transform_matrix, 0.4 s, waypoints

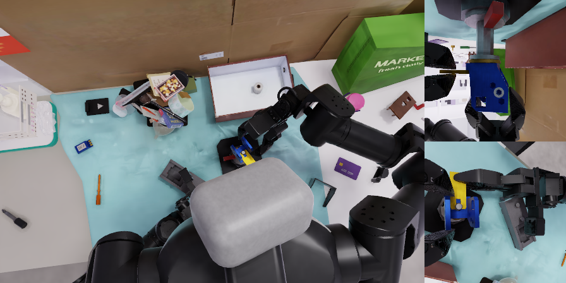R 268 -79 151, -28 43 -86, 87 49 -3, 52. L 198 -94 117, 49 -87 1, -1 1 100, 6. Camera 139 44 1116, 16 -2 -99, -12 -99 0
right matrix: -0.403 0.873 -0.276 0.268 0.758 0.487 0.433 -0.079 0.512 -0.035 -0.858 0.151; gripper: 0.052
left matrix: 0.870 -0.010 0.493 0.198 0.493 0.010 -0.870 -0.094 0.004 1.000 0.013 0.117; gripper: 0.006

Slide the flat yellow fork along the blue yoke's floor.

right matrix: -0.402 0.873 -0.276 0.268 0.759 0.486 0.433 -0.080 0.512 -0.036 -0.858 0.151; gripper: 0.012
left matrix: 0.870 -0.013 0.493 0.204 0.494 0.012 -0.870 -0.091 0.006 1.000 0.017 0.118; gripper: 0.000
